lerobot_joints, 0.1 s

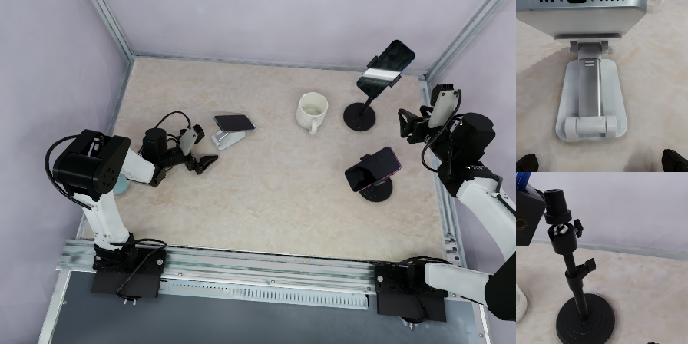R joints 0 78 47 11 -15 -4, 429 -359 222, 90 25 -35, 26 -97 -4, 60. L joints -9 116 33 52 40 20, 376 229 21, 53 -75 -40, -81 -59 3, 92. Camera -39 38 883, 36 2 -93, 7 -100 1
{"right_j1.pos": -0.1, "right_j2.pos": 78.5, "right_j3.pos": 46.9, "right_j4.pos": 10.7, "right_j5.pos": -15.0, "right_j6.pos": -3.6, "right_grip.pos": 65, "left_j1.pos": -9.0, "left_j2.pos": 116.1, "left_j3.pos": 33.1, "left_j4.pos": 51.7, "left_j5.pos": 40.4, "left_j6.pos": 20.0, "left_grip.pos": 100}

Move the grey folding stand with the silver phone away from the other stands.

{"right_j1.pos": -3.1, "right_j2.pos": 87.3, "right_j3.pos": 43.0, "right_j4.pos": 28.1, "right_j5.pos": -25.5, "right_j6.pos": -5.5, "right_grip.pos": 65, "left_j1.pos": -10.7, "left_j2.pos": 119.2, "left_j3.pos": 35.2, "left_j4.pos": 55.1, "left_j5.pos": 37.0, "left_j6.pos": 17.7, "left_grip.pos": 100}
